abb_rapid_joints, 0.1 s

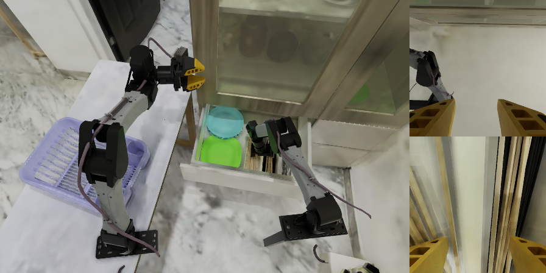R joints 9 188 125 -36 18 26, 408 -294 -345, -11 -32 -94, -25 -91 34, 61. L joints -16 120 94 30 80 -95, 440 19 291, -9 -100 0, 3 0 100, 42. Camera -87 43 860, 47 -2 -88, -9 -100 -2
T_ROB_R: MoveAbsJ [8.7,188.2,124.7,-36.3,17.7,26.2], vmax, fine, tool0;
T_ROB_R: g_MoveTo 61.1;
T_ROB_L: MoveAbsJ [-15.8,120.0,93.5,29.9,79.7,-95.1], vmax, fine, tool0;
T_ROB_L: g_MoveTo 42.3;

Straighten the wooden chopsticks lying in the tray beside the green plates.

T_ROB_R: MoveAbsJ [9.1,188.0,124.2,-36.0,17.4,26.4], vmax, fine, tool0;
T_ROB_R: g_MoveTo 60.3;
T_ROB_L: g_MoveTo 42.4;
